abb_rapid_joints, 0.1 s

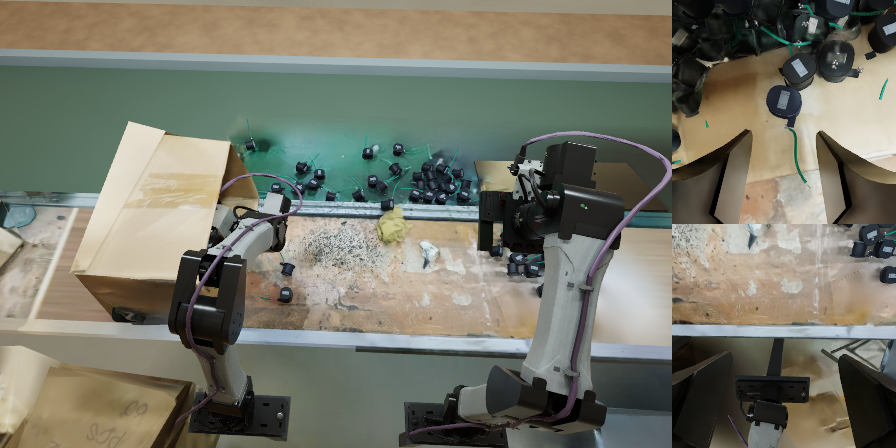R joints -12 86 111 -88 -6 -9, 273 -275 312, 45 1 -89, -2 -100 -2, 87. L joints -8 107 67 -41 -57 -79, 359 304 74, 20 82 -54, 97 -24 -1, 52. Camera -82 18 955, 52 2 -86, 4 -100 0
T_ROB_R: MoveAbsJ [-12.0,86.2,110.6,-88.2,-5.8,-9.3], vmax, fine, tool0;
T_ROB_R: g_MoveTo 87.0;
T_ROB_L: MoveAbsJ [-7.9,106.8,66.9,-41.3,-57.0,-78.7], vmax, fine, tool0;
T_ROB_L: g_MoveTo 51.8;

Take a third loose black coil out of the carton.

T_ROB_L: MoveAbsJ [-6.5,107.7,65.4,-37.1,-56.5,-76.6], vmax, fine, tool0;
T_ROB_L: g_MoveTo 52.2;
